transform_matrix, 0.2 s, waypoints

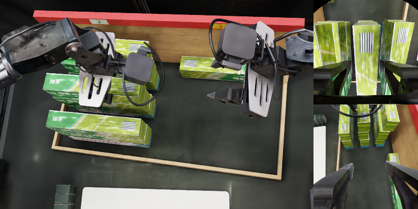R 212 -179 249, 8 78 -62, 99 -10 -1, 53. L 233 45 173, -1 -1 -100, -100 10 1, 51. Camera -17 -214 850, 29 22 -93, 6 -98 -21
right matrix: 0.067 0.995 0.076 0.212 0.613 -0.101 0.784 -0.179 0.787 -0.005 -0.616 0.249; gripper: 0.053
left matrix: -0.097 -0.995 -0.009 0.233 -0.995 0.097 -0.008 0.045 0.009 0.009 -1.000 0.173; gripper: 0.051

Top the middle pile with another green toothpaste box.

right matrix: 0.068 0.995 0.075 0.212 0.613 -0.101 0.783 -0.179 0.787 -0.007 -0.617 0.250
left matrix: -0.093 -0.996 -0.002 0.234 -0.996 0.093 -0.015 0.042 0.015 0.001 -1.000 0.193; gripper: 0.053
